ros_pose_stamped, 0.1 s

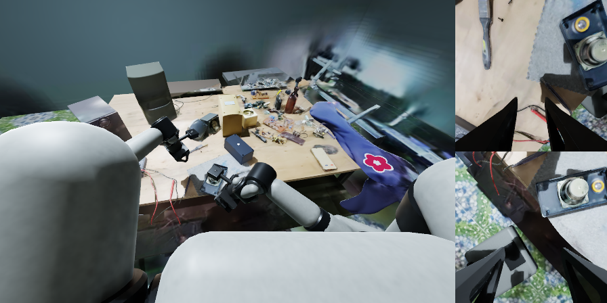R 365 71 107, 25 40 -88, 85 -53 -1, 74. L 550 262 117, 22 -13 -97, -73 -68 -7, 36. Base. Camera 66 58 655, 70 0 -72, 0 -100 0
right_pose: {position: {x: 0.3648, y: 0.0710, z: 0.1071}, orientation: {x: -0.849, y: -0.468, z: -0.213, w: 0.121}}
right_gripper: {position: 0.0736}
left_pose: {position: {x: 0.5503, y: 0.2617, z: 0.1170}, orientation: {x: 0.909, y: -0.398, z: 0.126, w: 0.015}}
left_gripper: {position: 0.0358}
base: {forward: 0.0000, left: 0.0000, turn_left: 0.000}

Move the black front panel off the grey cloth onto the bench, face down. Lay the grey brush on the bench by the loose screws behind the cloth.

right_pose: {position: {x: 0.3646, y: 0.0709, z: 0.1071}, orientation: {x: -0.849, y: -0.468, z: -0.213, w: 0.120}}
right_gripper: {position: 0.0731}
left_pose: {position: {x: 0.5502, y: 0.2617, z: 0.1168}, orientation: {x: 0.909, y: -0.398, z: 0.126, w: 0.016}}
base: {forward: 0.0086, left: 0.0051, turn_left: -0.007}
